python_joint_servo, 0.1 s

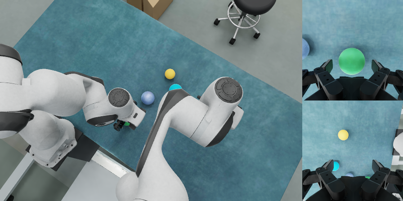R joints 1 -41 0 -153 1 113 45, 333 -246 314, 1 2 -100, -100 0 -1, 85. L joints -11 -4 -38 -171 -10 167 5, 221 27 53, 0 0 -100, -100 -2 0, 85. Camera 60 -202 1264, 23 14 -96, 54 -84 0
right.servo_j([0.014, -0.708, -0.006, -2.669, 0.014, 1.965, 0.785])
right.gripper.move(0.085)
left.servo_j([-0.189, -0.064, -0.659, -2.977, -0.167, 2.920, 0.089])
left.gripper.move(0.085)

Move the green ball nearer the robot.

left.servo_j([-0.116, 0.010, -0.663, -2.969, 0.061, 2.974, -0.068])
